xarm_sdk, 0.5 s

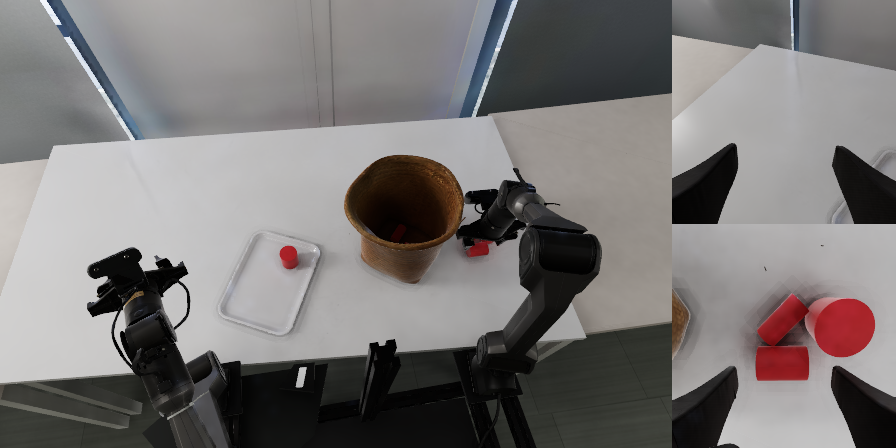R 302 -358 58, 7 1 -100, 8 -100 -1, 80. L 172 393 280, 75 44 -50, 46 -88 -10, 79. Camera -182 21 972, 53 -1 -85, -6 -100 -2
right.set_servo_cartesian([301.8, -358.3, 58.3, -179.7, -3.8, 4.8])
right.set_gripper_position(684)
left.set_servo_cartesian([172.0, 392.8, 279.9, -169.1, -59.4, 17.9])
left.set_gripper_position(676)

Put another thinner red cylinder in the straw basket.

right.set_servo_cartesian([301.1, -356.5, 31.7, -179.5, -3.3, 4.6])
right.set_gripper_position(688)
left.set_servo_cartesian([172.0, 392.5, 279.9, -169.0, -59.3, 17.8])
left.set_gripper_position(681)
